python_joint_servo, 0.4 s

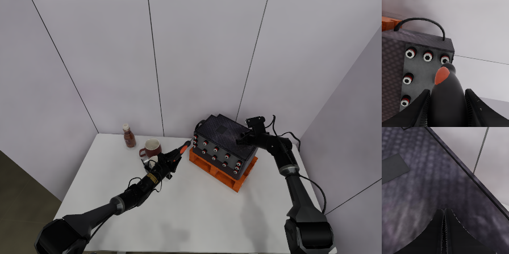R joints 5 99 -98 17 45 -24, 492 -209 265, 71 30 -64, 39 -92 -1, 0. L joints -28 85 -42 9 -42 -109, 383 73 239, 82 -58 3, 10 19 98, 32. Camera -66 8 901, 68 2 -74, 6 -100 3
right.servo_j([0.083, 1.733, -1.710, 0.296, 0.793, -0.423])
right.gripper.move(0.000)
left.servo_j([-0.493, 1.478, -0.736, 0.165, -0.725, -1.902])
left.gripper.move(0.032)

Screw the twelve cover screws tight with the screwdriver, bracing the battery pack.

right.servo_j([0.083, 1.744, -1.708, 0.293, 0.809, -0.427])
left.servo_j([-0.489, 1.477, -0.739, 0.165, -0.708, -1.908])
left.gripper.move(0.000)
